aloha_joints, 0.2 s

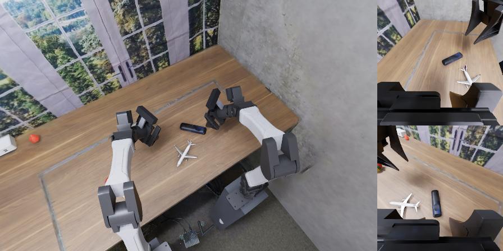R joints -20 82 56 -29 -37 -42, 340 -287 125, 63 42 -65, 56 -83 1, 64. L joints -24 117 96 -31 37 41, 432 -24 124, 21 -74 -63, -97 -24 -5, 62. Camera -48 97 991, 42 -28 -86, -56 -83 0
[-0.415, 2.046, 1.674, -0.532, 0.640, 0.714, 0.84, -0.342, 1.433, 0.971, -0.499, -0.649, -0.729, 0.87]

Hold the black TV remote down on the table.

[-0.439, 2.206, 1.815, -0.687, 0.728, 0.873, 0.86, -0.375, 1.520, 0.921, -0.482, -0.736, -0.880, 0.87]
